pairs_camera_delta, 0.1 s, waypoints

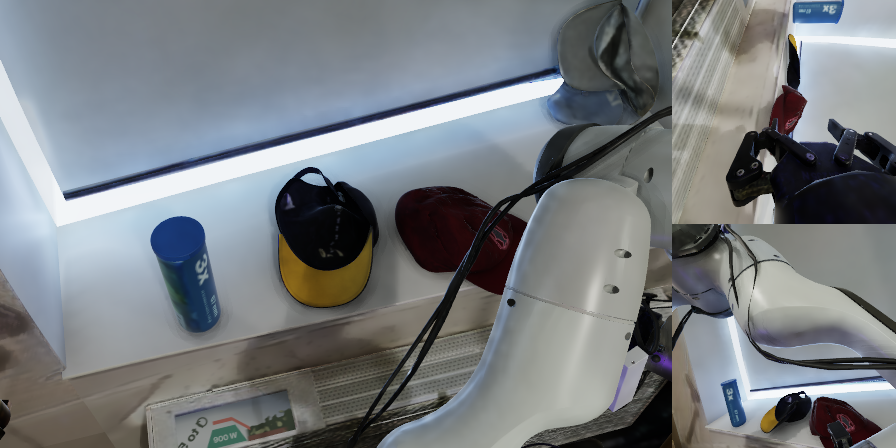R 342 105 1086, -77 -39 51, -14 -68 -72, 86. Camera 970, 1 -64 -77

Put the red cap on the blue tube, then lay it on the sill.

position x=+1 y=+10 z=+2 rotation rx=+1.6 ry=-4.9 rz=+3.4
